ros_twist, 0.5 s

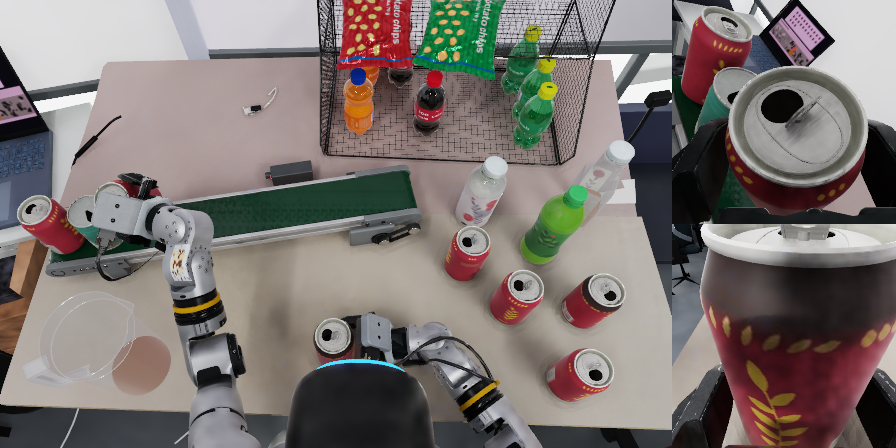R 210 45 38, -4 97 -24, 100 3 -1, 66. L 380 376 225, 46 85 -26, 82 -30 49, 66. Camera 10 -6 853, 47 6 -88, 4 -100 -4

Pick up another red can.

right_twist: {linear: {x: 0.001, y: 0.000, z: 0.000}, angular: {x: 0.00, y: 0.00, z: 0.00}}
right_gripper: {position: 0.050}
left_twist: {linear: {x: 0.053, y: 0.017, z: -0.070}, angular: {x: 0.24, y: 0.77, z: -0.31}}
left_gripper: {position: 0.050}
